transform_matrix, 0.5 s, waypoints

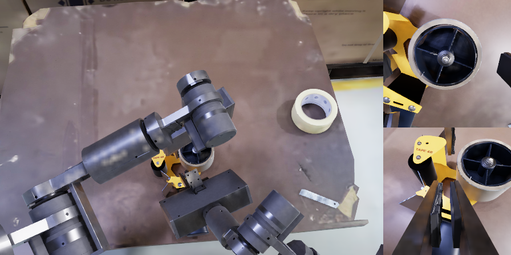R 352 9 103, 66 34 -67, 46 -89 0, 7. L 438 -9 109, 10 -1 -99, 54 -84 6, 96. Camera 2 -13 1038, 45 1 -89, 2 -100 0
right matrix: 0.593 0.457 0.663 0.352 0.304 -0.890 0.341 0.009 0.746 -0.001 -0.666 0.103; gripper: 0.007
left matrix: 0.837 0.538 0.104 0.438 0.541 -0.841 -0.007 -0.009 0.084 0.062 -0.995 0.109; gripper: 0.096

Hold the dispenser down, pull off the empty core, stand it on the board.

right matrix: 0.595 0.456 0.662 0.348 0.306 -0.890 0.339 0.002 0.744 0.001 -0.669 0.081; gripper: 0.006
left matrix: 0.833 0.534 0.144 0.428 0.534 -0.844 0.043 -0.020 0.145 0.042 -0.989 0.099
